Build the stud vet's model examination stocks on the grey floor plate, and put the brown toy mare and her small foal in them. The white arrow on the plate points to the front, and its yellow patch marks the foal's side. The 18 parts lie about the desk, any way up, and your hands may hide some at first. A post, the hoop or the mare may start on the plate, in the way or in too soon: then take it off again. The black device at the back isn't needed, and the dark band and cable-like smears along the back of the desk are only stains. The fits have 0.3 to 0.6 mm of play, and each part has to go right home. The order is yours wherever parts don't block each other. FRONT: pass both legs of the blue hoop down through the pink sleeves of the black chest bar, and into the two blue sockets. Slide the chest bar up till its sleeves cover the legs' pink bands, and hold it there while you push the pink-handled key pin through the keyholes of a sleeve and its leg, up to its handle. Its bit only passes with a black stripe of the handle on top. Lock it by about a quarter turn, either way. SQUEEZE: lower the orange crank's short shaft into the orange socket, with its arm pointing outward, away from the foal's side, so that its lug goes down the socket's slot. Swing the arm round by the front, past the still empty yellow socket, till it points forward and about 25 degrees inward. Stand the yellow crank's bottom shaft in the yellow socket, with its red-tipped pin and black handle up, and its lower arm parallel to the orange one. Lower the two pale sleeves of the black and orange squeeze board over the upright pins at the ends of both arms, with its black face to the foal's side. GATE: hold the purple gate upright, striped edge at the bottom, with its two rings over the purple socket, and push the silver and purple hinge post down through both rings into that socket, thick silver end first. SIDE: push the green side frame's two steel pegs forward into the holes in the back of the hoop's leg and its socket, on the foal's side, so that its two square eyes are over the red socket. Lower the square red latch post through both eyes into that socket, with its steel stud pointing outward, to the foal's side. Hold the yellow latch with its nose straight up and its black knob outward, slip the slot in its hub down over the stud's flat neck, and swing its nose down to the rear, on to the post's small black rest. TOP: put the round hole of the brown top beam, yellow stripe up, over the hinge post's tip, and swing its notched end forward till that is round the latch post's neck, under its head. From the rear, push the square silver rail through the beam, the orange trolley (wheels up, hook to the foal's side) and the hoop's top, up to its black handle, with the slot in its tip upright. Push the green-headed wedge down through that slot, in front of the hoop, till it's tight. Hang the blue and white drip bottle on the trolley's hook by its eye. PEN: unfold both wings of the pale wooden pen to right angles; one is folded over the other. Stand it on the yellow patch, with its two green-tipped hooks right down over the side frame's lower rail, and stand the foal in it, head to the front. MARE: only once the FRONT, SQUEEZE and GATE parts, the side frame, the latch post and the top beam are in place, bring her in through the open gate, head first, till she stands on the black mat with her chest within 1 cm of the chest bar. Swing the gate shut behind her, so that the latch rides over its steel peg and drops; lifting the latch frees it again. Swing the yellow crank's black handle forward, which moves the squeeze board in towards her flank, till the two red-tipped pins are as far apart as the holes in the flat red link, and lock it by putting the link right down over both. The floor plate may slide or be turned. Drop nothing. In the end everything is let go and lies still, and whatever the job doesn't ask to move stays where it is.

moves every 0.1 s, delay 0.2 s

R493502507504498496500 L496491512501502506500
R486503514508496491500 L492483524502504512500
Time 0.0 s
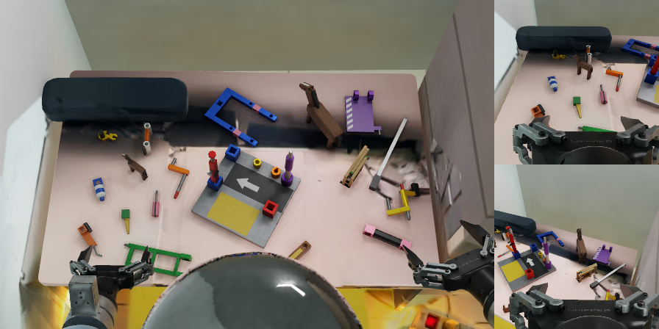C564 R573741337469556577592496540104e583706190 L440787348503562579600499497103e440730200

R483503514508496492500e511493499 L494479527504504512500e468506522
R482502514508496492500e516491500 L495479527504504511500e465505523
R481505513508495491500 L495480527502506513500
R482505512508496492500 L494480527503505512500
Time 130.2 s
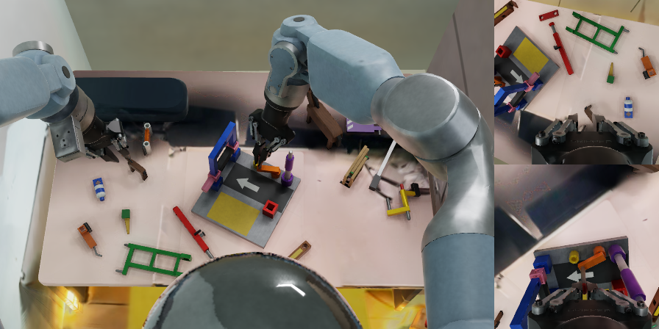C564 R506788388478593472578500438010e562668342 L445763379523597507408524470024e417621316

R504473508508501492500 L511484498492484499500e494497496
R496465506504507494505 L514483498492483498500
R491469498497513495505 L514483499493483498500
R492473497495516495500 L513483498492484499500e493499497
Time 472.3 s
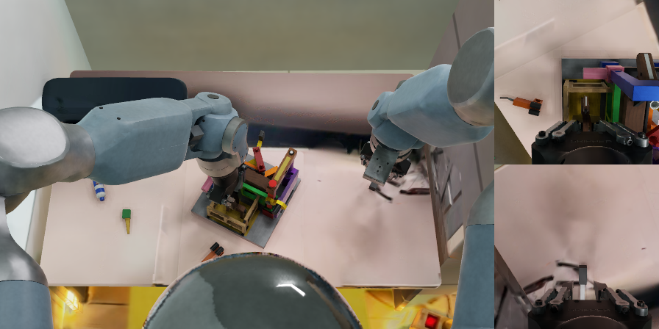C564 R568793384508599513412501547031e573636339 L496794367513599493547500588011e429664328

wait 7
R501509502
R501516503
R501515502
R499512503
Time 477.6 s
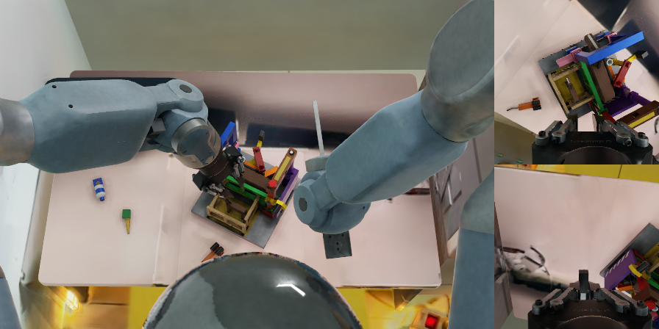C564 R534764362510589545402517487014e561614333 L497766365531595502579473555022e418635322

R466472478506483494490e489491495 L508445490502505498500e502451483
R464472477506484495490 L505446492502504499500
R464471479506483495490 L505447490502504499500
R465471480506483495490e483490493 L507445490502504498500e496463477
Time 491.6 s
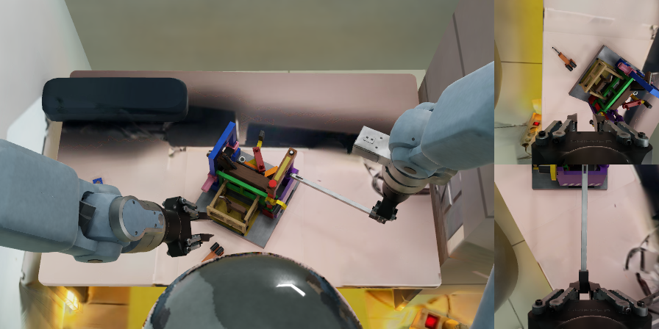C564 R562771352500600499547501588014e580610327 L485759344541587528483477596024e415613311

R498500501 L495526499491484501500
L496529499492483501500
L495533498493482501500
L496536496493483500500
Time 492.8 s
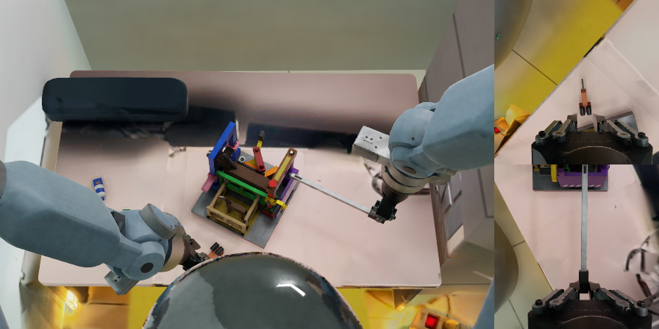C564 R561771352499600500547501588014e582611326 L480788342526593525434498575024e412640321

L499508499499496500500
L500507500499497500500
Re505502499 L500507499499497499500
Re505502499 L499507500499497499500
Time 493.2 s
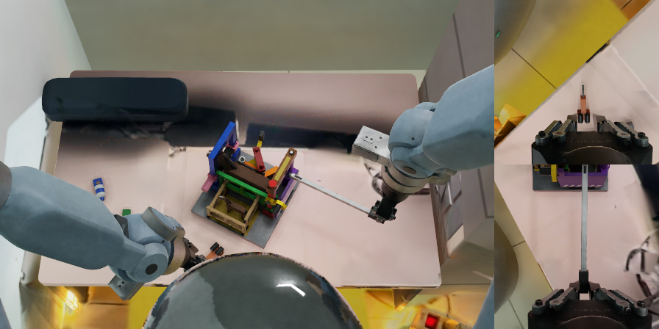C564 R561771352499600500547501588014e582611326 L479791341524594525430499571024e412644321

L498507499499497500500
L499505500
L501502500
hold
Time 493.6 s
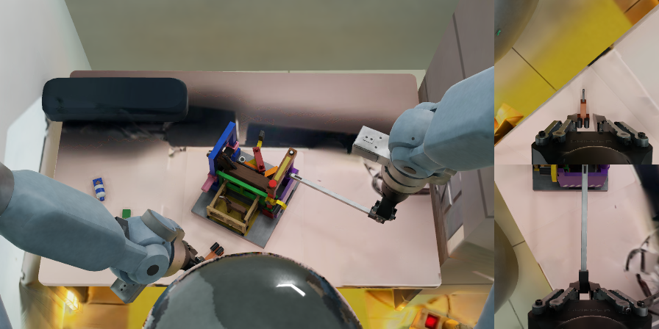C564 R561771352499600500547501588014e583611326 L479793341524594525427500569024e412646322

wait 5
L502509502
L504516504
L504515503
L503511503
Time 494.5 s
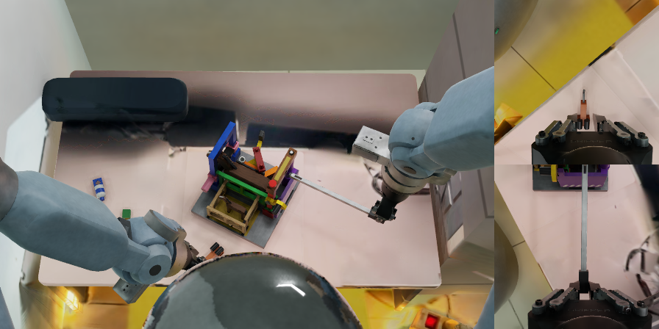C564 R561771352499600500547501588014e583611326 L479797342524594525427500568024e413648322

L503510503
L503509502
L503507502e496511499
L503507502e495511498
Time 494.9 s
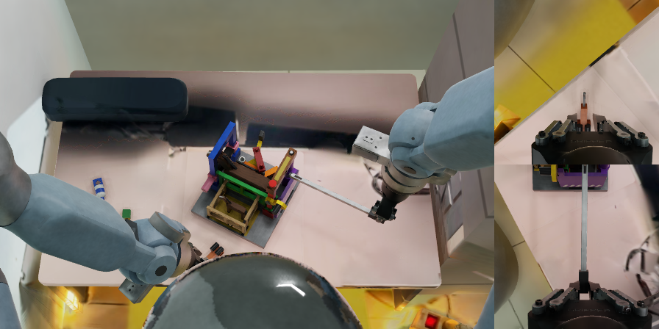C564 R561771352499600500547501588014e583611326 L481801343524594525427500569024e415653323

L501507502
L500506501
L501504501
L501503501
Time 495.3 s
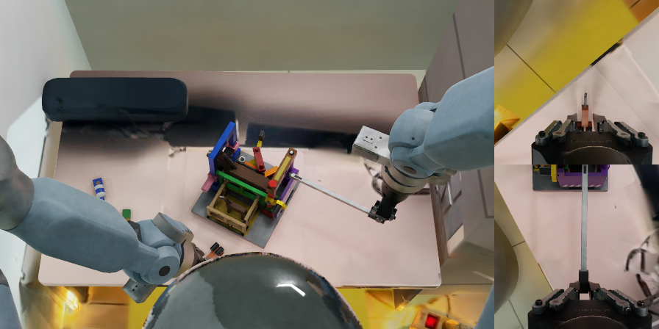C564 R561771352499600500547501588014e583611326 L481804344524594525427500568024e414656323

L501501501500500500475
L501500500499500500475e496503498
L501500500499500500485e496503498
L499500500500500500491
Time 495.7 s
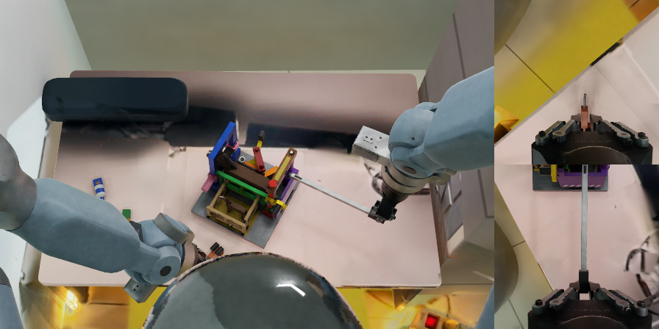C564 R561771352499600500547501588014e583611326 L482804344523594525427500569009e414657323

L499500500500501500491
L499500499500500500491
hold
hold
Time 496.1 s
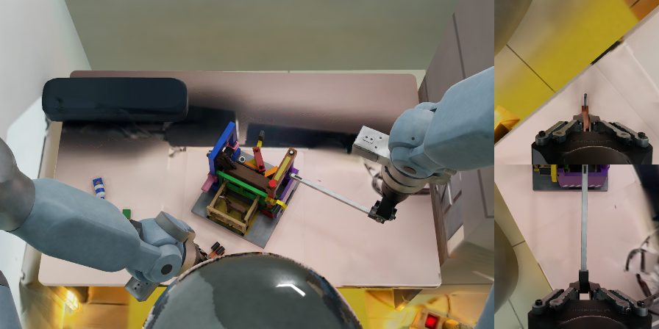C564 R561771352499600500547501588014e583611326 L482804344524594525427500569009e414657323

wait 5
L500487500
L500473500
L502464504
L504462506
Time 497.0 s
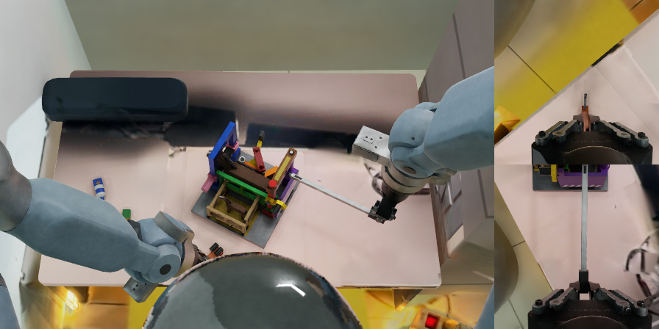C564 R561771352499600500547501588014e583611326 L481798344523594524427500568009e412653322

L512470516501497499491
L519478525501495499491
L521483528501495500491
L521484531501494500491
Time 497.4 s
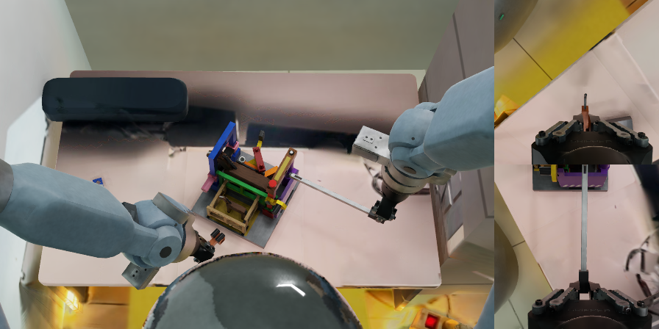C564 R561771352499600500547501588014e583611326 L485788348523594525424501565009e412646322

L522484532501494500491
L521485532502495500491
L520483532502495500491e508503503
L519481530501494500491e507504503
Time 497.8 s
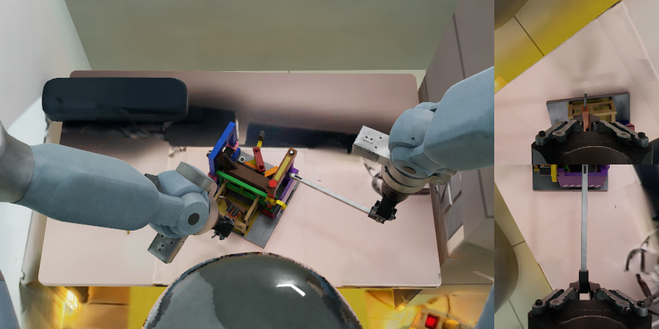C564 R561771352499600500547501588014e583611326 L492783359520594527419501558009e417645324

L520482527500494499491
L514488518501497500491
L516483525501496500491
L523475533500493500491e513503504
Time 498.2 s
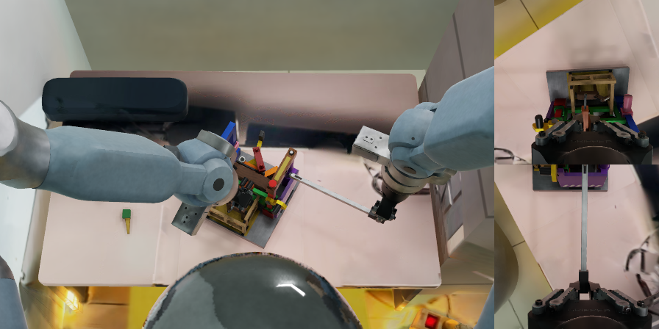C564 R561771352499600500547501588014e583611326 L498777369518594529415500552009e421646325

L519478529502495499491e507504503
L508492511
hold
hold
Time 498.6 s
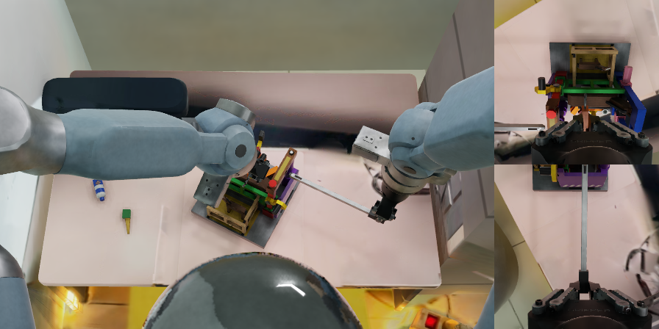C564 R561771352499600500547501588014e583611326 L503770377517594530412501547009e423646326

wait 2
R498500501
R497501501
R496501501
R497501501
R496500502
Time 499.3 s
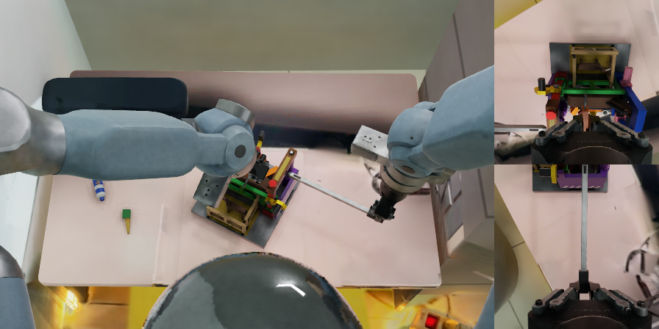C564 R560771353499600500547501588014e583612326 L503770377517594530412501547009e423646326

R495500503
R494500503
R494500503
R494500503
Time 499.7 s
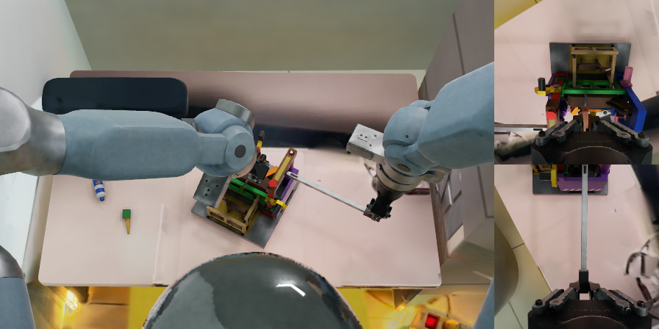C564 R558771354499600500547501588014e582612327 L503770377517594530412501547009e423646326

R494500503
R494500504
R494500503
R494500503
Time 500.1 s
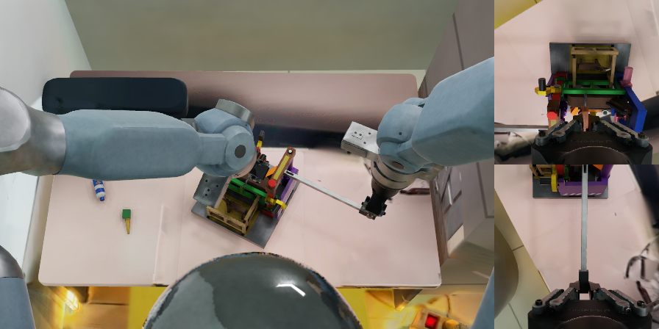C564 R556771355499600500547501588014e580612328 L503770377517594530412501547009e423646326

R493500504
R493500504e489498503
R494500503e490498503
R496500502
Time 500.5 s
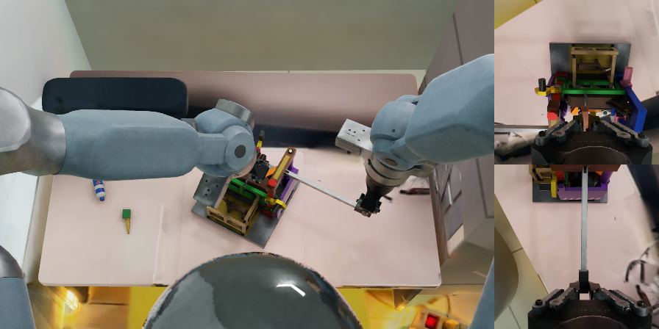C564 R554771356499600500547501588014e578612328 L503770377517594530412501547009e423646326

R496500502
R494500503
R493500504
R493500503
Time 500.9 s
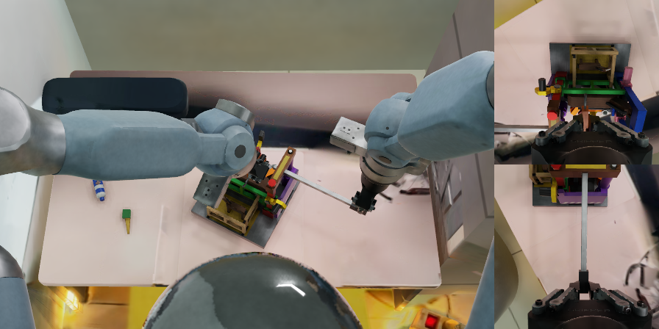C564 R552771357499600500547501588014e576612329 L503770377517594530412501547009e423646326

R494500503
R495500503
R494500503
R494500503
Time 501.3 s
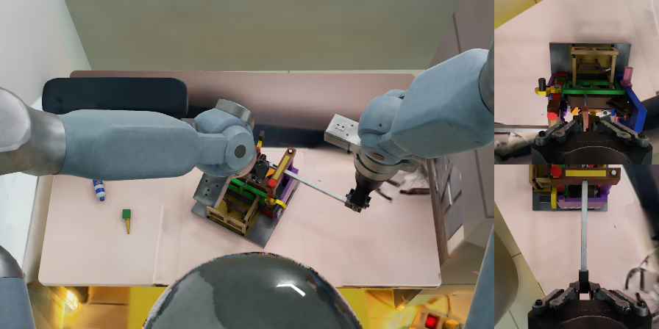C564 R550771358499600500547501588014e575613330 L503770377517594530412501547009e423646326

R493500503
R493500503
R494500503
R494500503
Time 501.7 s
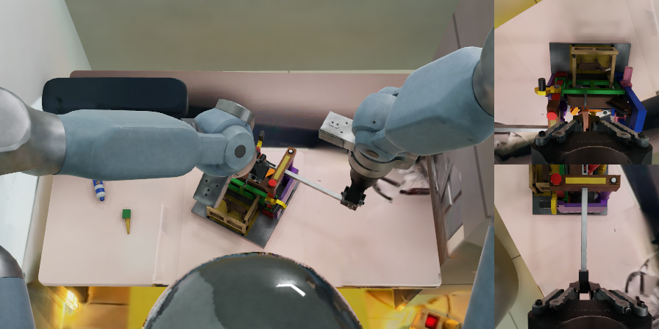C564 R548771359499600499547501588014e574613330 L503770377517594530412501547009e423646326

R494500504
R494500504
R494500504
R494500504
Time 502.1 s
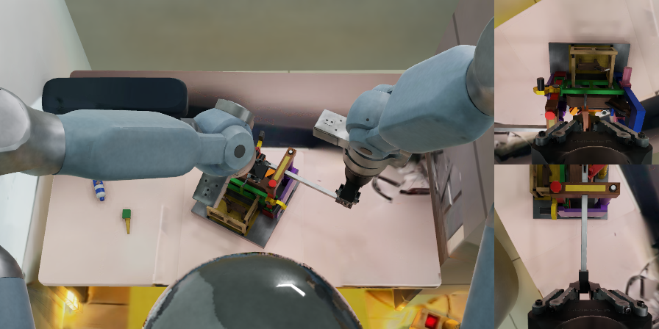C564 R546771360499600500547501588014e572614331 L503770377517594530412501547009e423646326

R495500503
R495500503
R494500503
R493500504
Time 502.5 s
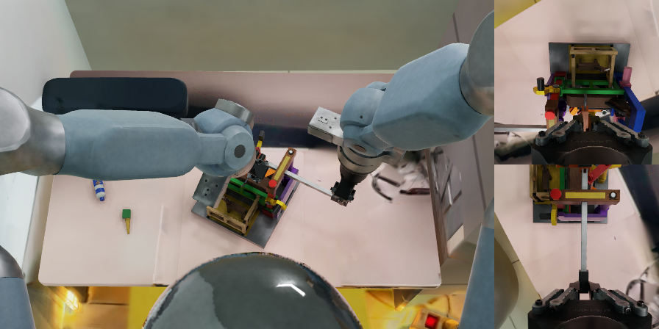C564 R544771361499600500547501588014e571614331 L503770377517594530412501547009e423646326

R494500504
R494500504
R495500503
R495500503
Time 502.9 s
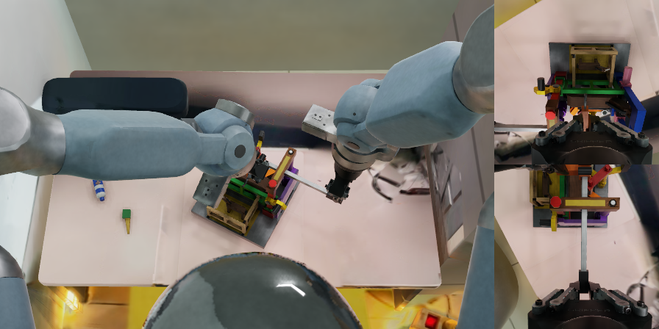C564 R542771363499600500547501588014e570615332 L503770377517594530412501547009e423646326

R494500503
R494500504
R494500504
R494500504
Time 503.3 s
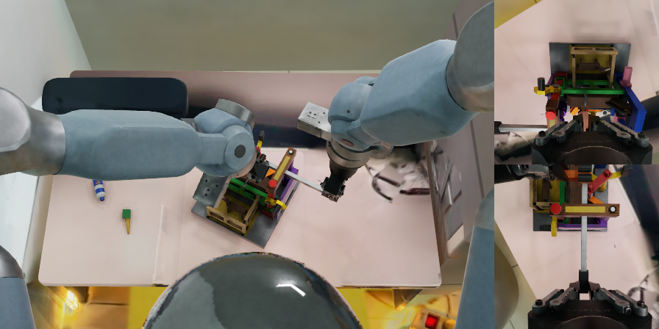C564 R540771364499600500547501588014e568615332 L503770377517594530412501547009e423646326

R494500503
R495500503
R494500503
R494500504
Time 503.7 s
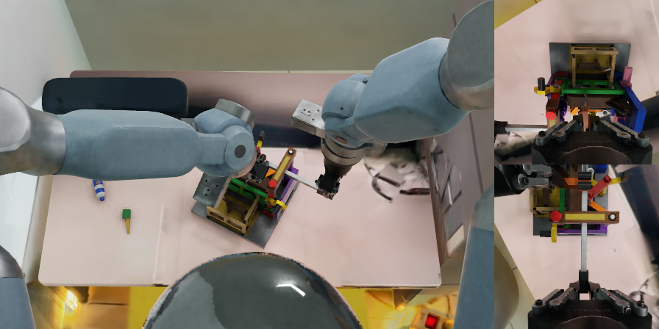C564 R538771365499600500547501588014e567616333 L503770377517594530412501547009e423646326

R494500504
R494500504
R495500503
R495500503
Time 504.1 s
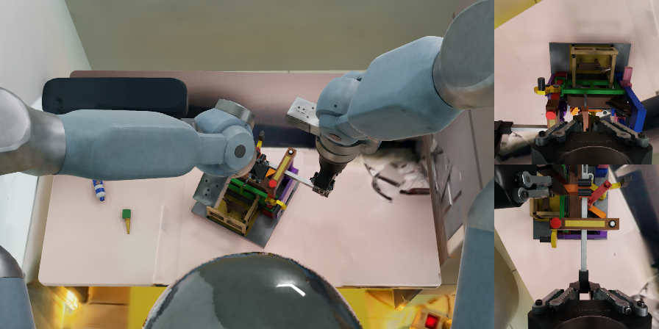C564 R535771366499600499547501588014e565616334 L503770377517594530412501547009e423646326

R494500504
R493500504
R494500504
R494500504
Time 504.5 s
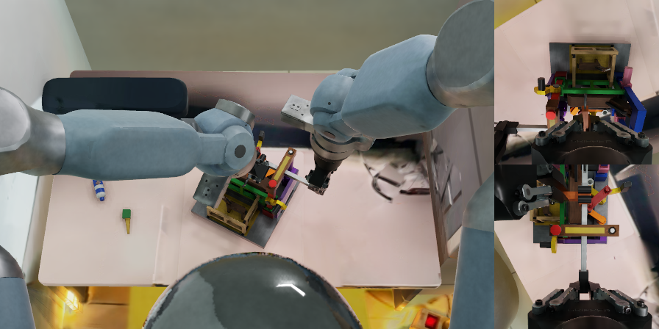C564 R533771367499600500547501588014e564617334 L503770377517594530412501547009e423646326

R495500503
R495500503e502502501
R494500504e502502501
R494500504
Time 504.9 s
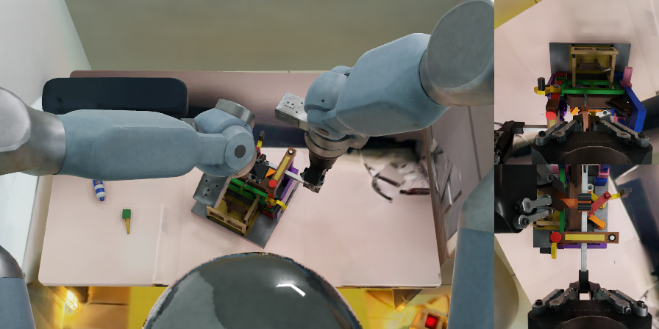C564 R532771368499600499547501588014e563618334 L503770377517594530412501547009e423646326

R494500504
R494500504
R495500504
R495500503
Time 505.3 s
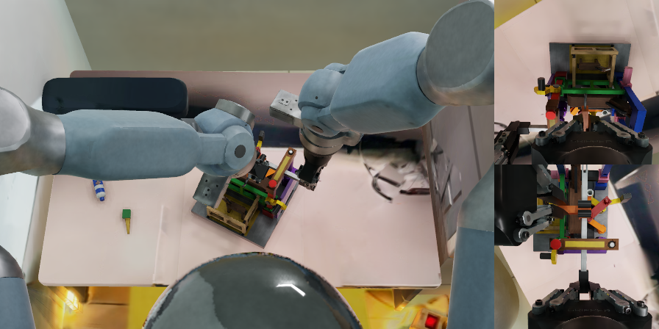C564 R529771369499600499547501588014e563618335 L503770377517594530412501547009e423646326

R494500504
R493500505
R500500500
R500500500
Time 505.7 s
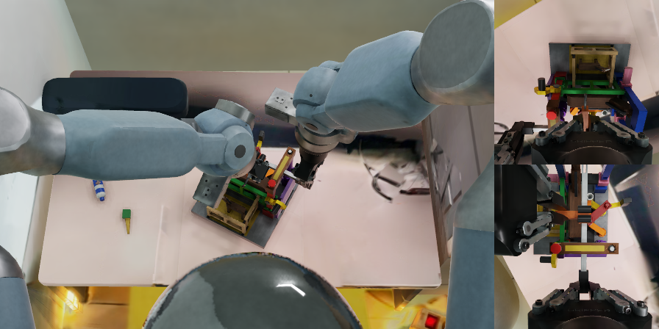C564 R528771370500600499547501588014e562619335 L503770377517594530412501547009e423646326

hold
hold
hold
R499500501
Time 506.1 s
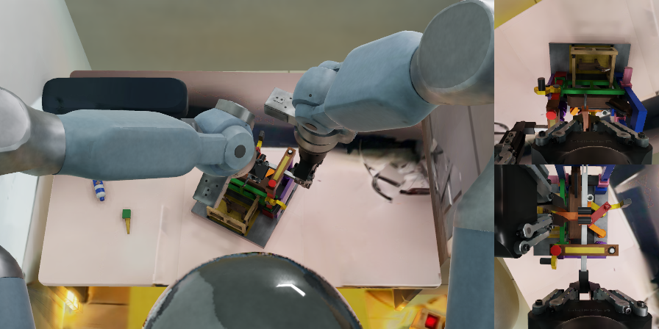C564 R528771370499600499547501588014e561619335 L503770377517594530412501547009e423646326

R498499501
R496499502
R494500504
R493500505
R493500504
R494500504
R494500504
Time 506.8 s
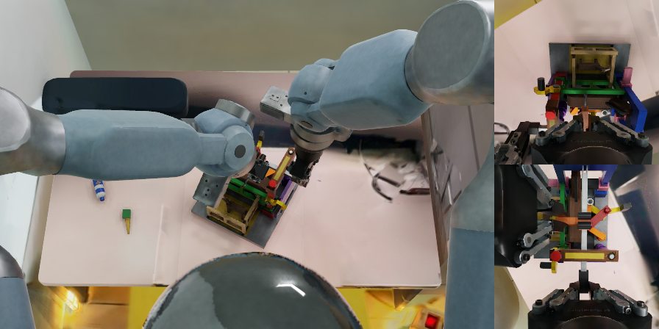C564 R526771371499600499547501588014e560620336 L503770377517594530412501547009e423646326

R493500504
R493500505
R493500505
R494500504
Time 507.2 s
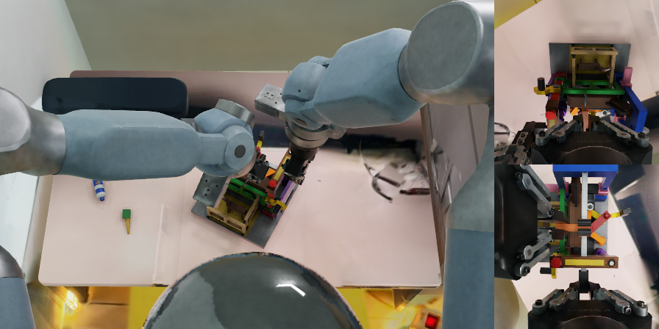C564 R523771372499600499547501588014e559620336 L503770377517594530412501547009e423646326

R496500503
R498500502
R498500501
R498500501
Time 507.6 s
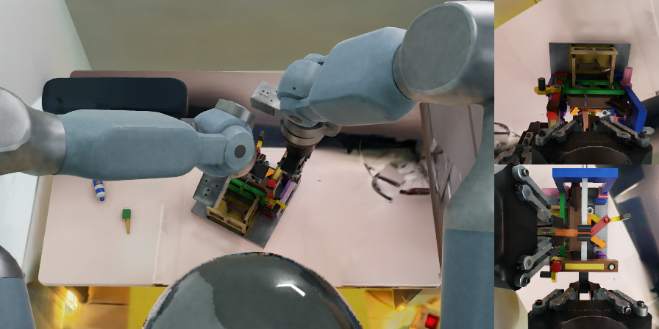C564 R523771373499600499547501588014e558621336 L503770377517594530412501547009e423646326

R498500501
R498500501
R498500502
R498500501
R499500501 L500500500500500500514
R500500500500500500490 L500500500500500500512
R500500500499500500514 L498486496500500501510
R499500500499500500512 L495473492e484490494
R499485501504500506510 L485477490496502501511e479489492
R499471499507500512500 L476490485490503502511
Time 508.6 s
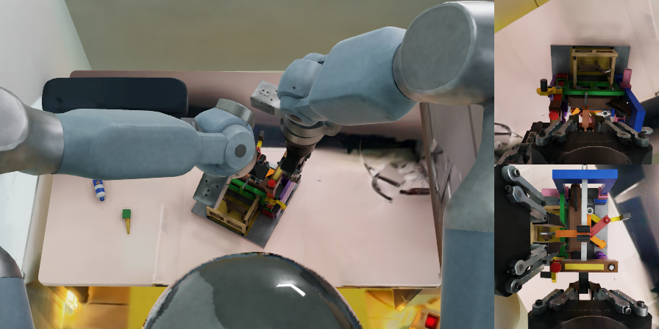C564 R522770374497600500547501588023e562618334 L502764374516595528412501548022e421644325

R499471499510498511500 L468502486487504504508
R495480499512496508500 L466508488485504504500
R495489495507497504500 L472508495490502503500e503488499
R495492498508496503500 L473508496491502503500e509486500
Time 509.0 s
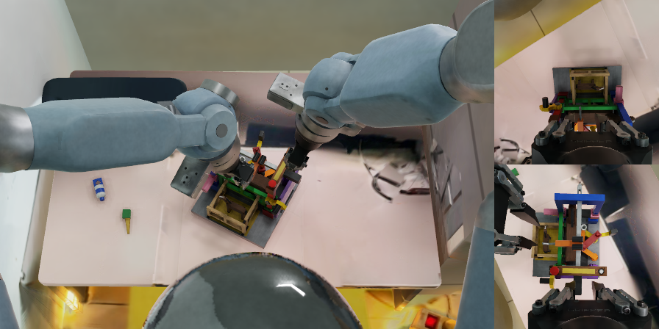C564 R520761376483598514545495589025e570613331 L493764366515598510415508553031e417640323

R491492504513494503500e515498494 L467509490487504505500
R493495498509495502500e514501496 L471508496490502505500
R490495497507495502500 L469507499493500504500
R490493502510495503500 L464508494491499503500
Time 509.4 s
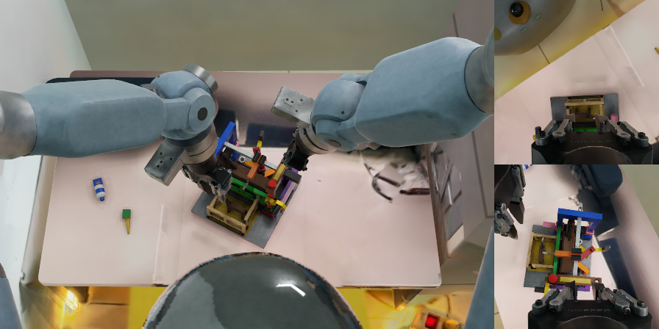C564 R517758377478594526539484591025e575611329 L484768362512599493417514555031e423634323

R490493501510495503500 L458509495490498504500e535481501
R490493501512494503500 L461506501495491502500
R488492504515493503500 L461503506499484501500
R488493501515493503500 L467502505502481499500
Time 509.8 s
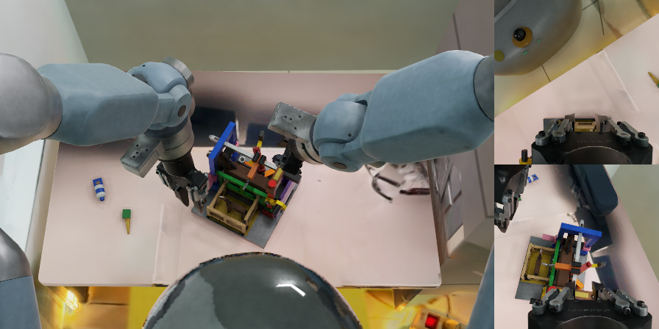C564 R512754380470587540533470590025e576611328 L473771358513597481415520548031e430627324

R488494500515493503500 L476501505505482498500
R489494500515492503500 L477505504507483499500
R489495500514490503500 L474510504508483500500
R492498499512489503500 L471517502509485502500
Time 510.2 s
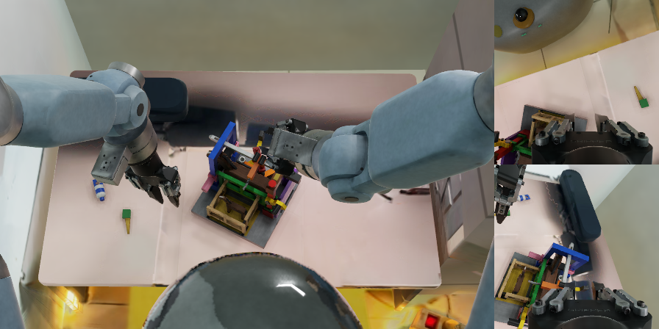C564 R506749383460572556526450583025e577614330 L463771361519598493405520525031e423625321

R494499500511488502500 L469522502509486504500
R499501500507493501500 L479517498505492503500
R501501501505493501500e506508502 L480519497505494504500e486512499
R498500500507490501500 L475524503509493506500e486517500
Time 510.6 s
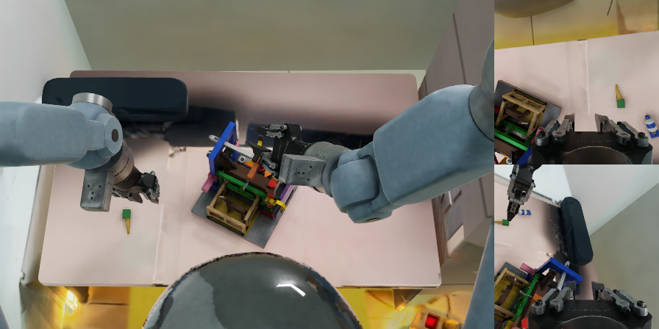C564 R502747383448561560517438577025e576618332 L453778362516598508402515509031e416626318

R503501502507492501500 L478525498507493505500
R501501501506491501500 L478526497507493506500
R501501502506491501500 L475525500508493506500
R502501503505492501500 L478525495506495506500
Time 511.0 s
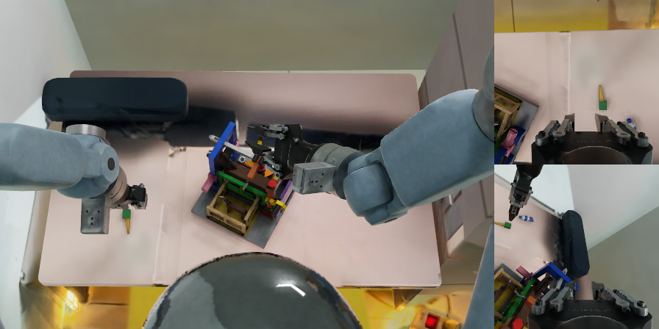C564 R500746383436552556506430572025e578621333 L443788365505597524400505500031e413632319

R503502501503495500500 L483518497504496504500
R502500503506492500500 L492509497
R498498501510486502500 L495503498
R501500504511485502500 L495501499
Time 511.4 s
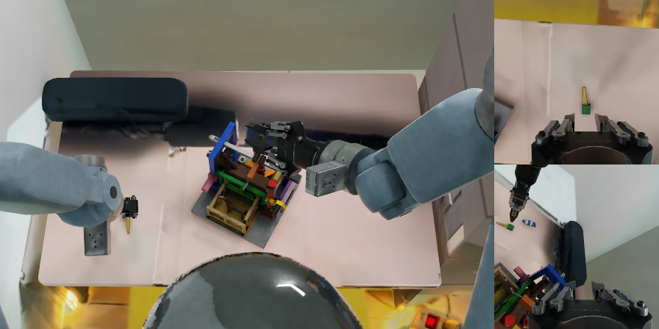C564 R499745383429547552500426567025e578624334 L439793364500596528400501496031e413637320

R501501505510486501500 L495501499
R500499506510486501500 L496501499
R500499505511486502500 L496501499
R501500506511486502500 L496501499e494503498
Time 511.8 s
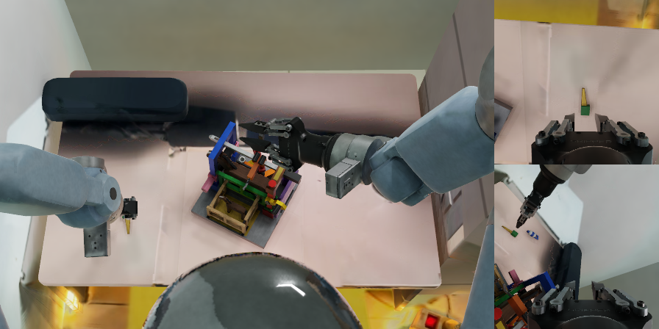C564 R496743383416537540489416553025e579629336 L439793364500596529400501495031e413637320

R500500505510485501500 L496501499e494503498
R499498506511485502500e507519502 L498501499
R497497506512485502500e506522503
R498498507511486502500 L498501499
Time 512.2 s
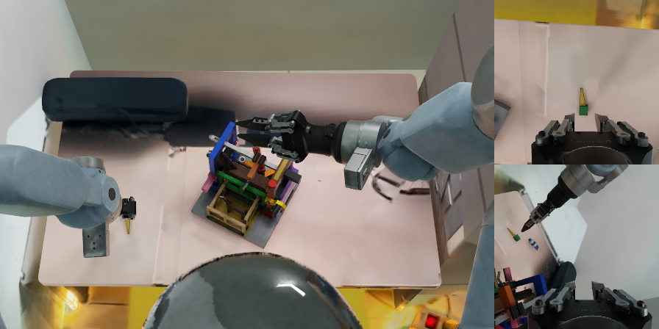C564 R495742384407528524482409536025e579637338 L438793364500596529400501495031e412637320

R497496506511486502500 L498501499
R496497505511485502500 L498501499
R496498505511485502500 L498501500
R498500506507492501500 L498501500
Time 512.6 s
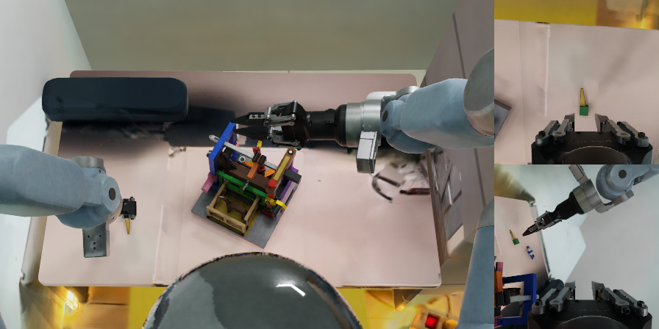C564 R494741384402521507480404518025e579644339 L438793364500596529400501495031e412637320

R500501505
hold
hold
hold
